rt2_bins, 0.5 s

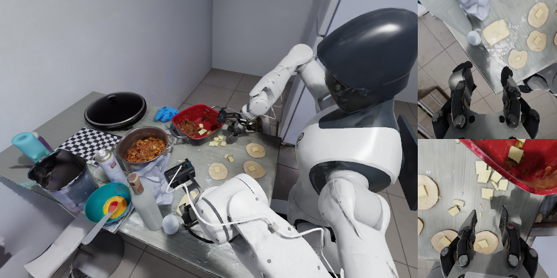R 421 -123 341, 44 6 -90, 19 -98 3, 46. L 383 384 528, 42 -27 -87, -55 -84 -1, 51. Camera 265 591 1045, 25 -65 -71, -93 -36 0

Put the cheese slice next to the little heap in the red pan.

0 132 130 114 130 130 125 155 128 128 128 128 128 128 148
